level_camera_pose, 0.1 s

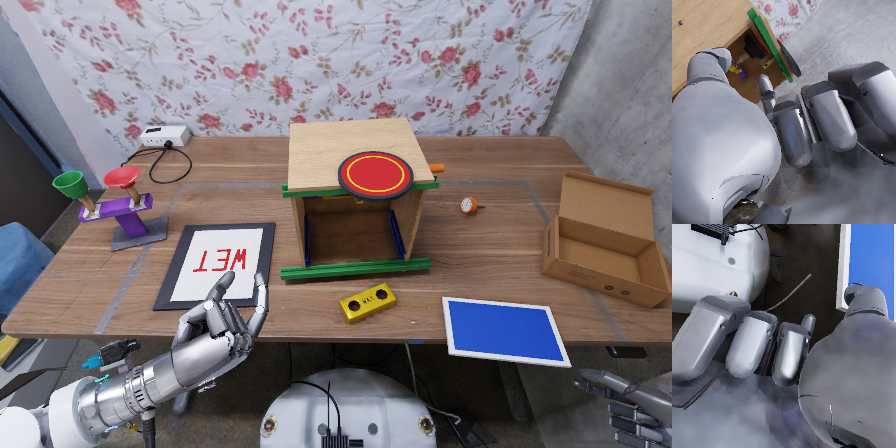R 426 597 168, -86 24 45, -26 -97 2, 42, tips -61 -139 230, -60 -192 232, -20 -142 134, -1 -145 130, 17 -145 120. L -145 393 256, 9 -34 94, 95 -25 -18, 35, tips -77 146 216, -78 192 217, -35 150 115, -16 152 116, 7 157 113. Camera 609, -1 74 68, 100 1 0
R607649292414524545474403502042t500500500i500500500m500500500r500500500l500500500 L464598314509466594595475482035t500500500i500500500m500500500r500500500l500500500

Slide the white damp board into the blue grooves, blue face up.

R606651293416518552482402506040 L464598314509466594595475482034
